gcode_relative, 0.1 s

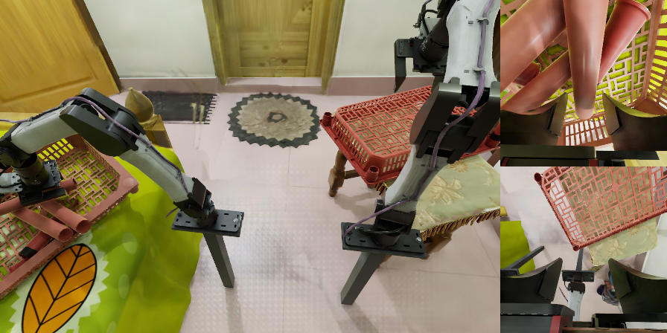R 283 -292 315, 47 1 -88, 1 -100 -1, 87. L 0 702 108, 12 40 -91, 74 58 35, 64. Camera -406 2 720, 66 16 -73, 16 -98 -7

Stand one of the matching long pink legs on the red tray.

T2 G91 G1 X0.4 Y-0.1 Z-0.1 A0.0 B0.0 C0.0 S64.1
